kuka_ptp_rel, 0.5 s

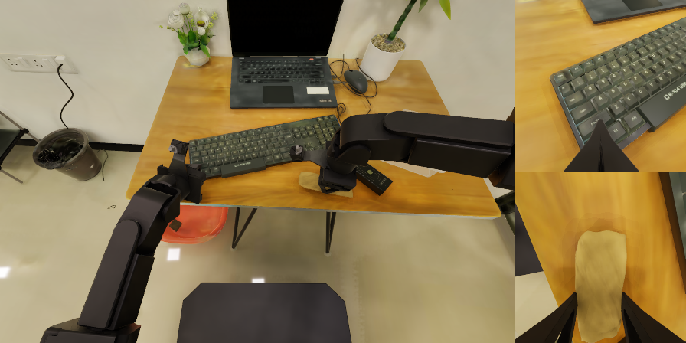R joints -58 38 91 -97 -57 14 69, 482 -140 33, 2 5 -100, 98 -21 1, 43. L joints -7 -11 -5 104 11 -11 -38, 518 173 33, 81 -26 -53, -31 -95 -1, 0. Torso joints 94. Base. Camera 222 27 519, 51 0 -86, 1 -100 0

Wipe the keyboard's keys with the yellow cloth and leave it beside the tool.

R: PTP_REL {A1 0.46, A2 -0.55, A3 0.34, A4 2.34, A5 0.94, A6 0.21, A7 -1.13}
R: GRIP(40.1)
